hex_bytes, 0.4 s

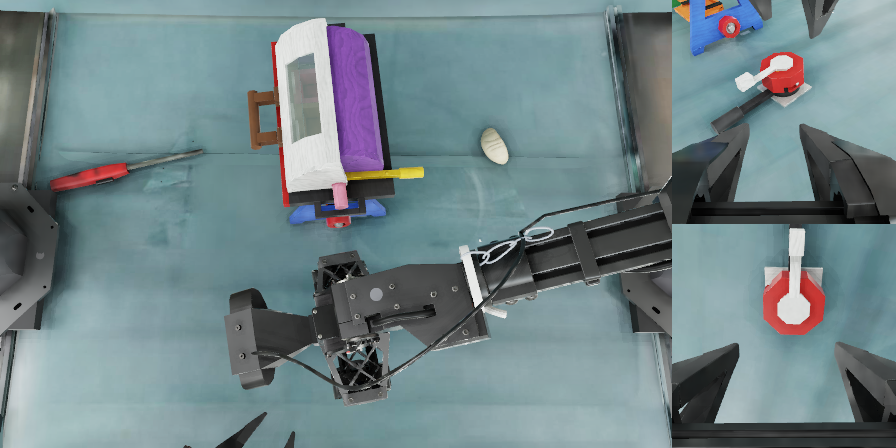R 16 687 55, -1 100 -1, -19 1 98, 64. L -71 705 -59, 52 25 82, 83 5 -55, 34. Camera 783, 0 97 26, 100 0 0

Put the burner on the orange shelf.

7EF7E67E68058087E90138077F87FE7F37F98077D2
